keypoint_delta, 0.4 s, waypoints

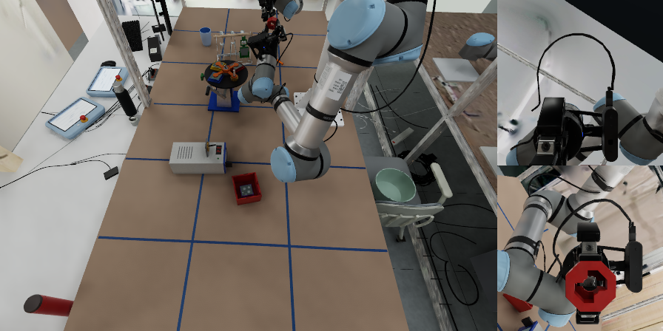R 76 544 1120, -15 31 -94, -51 -84 -20, 15. L 105 541 1053, 15 -31 94, 85 -45 -28, 46. Camera 1048, 1 83 55, 100 -1 0

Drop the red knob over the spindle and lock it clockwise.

R534487461524541508474458490 L501500500465518511533482489
